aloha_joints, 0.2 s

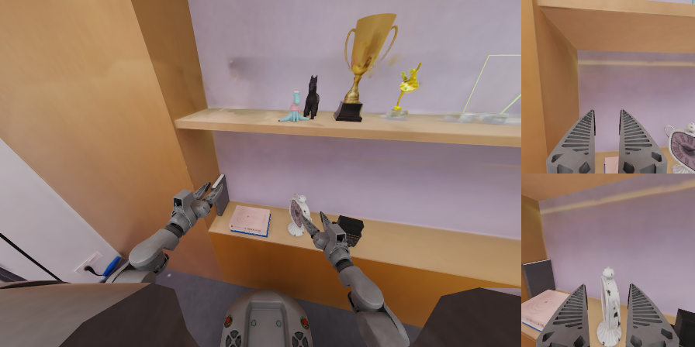R joints -105 -4 3 -106 4 12 10, 377 -214 295, 98 15 -13, 15 -99 0, 90. L joints 104 20 -10 -124 -22 2 -12, 418 247 442, 97 -25 -3, -25 -97 0, 54. Base. Camera -105 24 859, 83 2 -55, 2 -100 -1
[1.817, 0.345, -0.177, -2.160, -0.381, 0.042, -0.205, 0.45, -1.837, -0.075, 0.045, -1.851, 0.072, 0.204, 0.169, 0.75, 0.000, 0.000, 0.000]

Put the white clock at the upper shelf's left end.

[1.816, 0.345, -0.177, -2.160, -0.381, 0.043, -0.204, 0.47, -1.837, -0.075, 0.045, -1.851, 0.072, 0.204, 0.169, 0.75, 0.009, -0.003, 0.014]
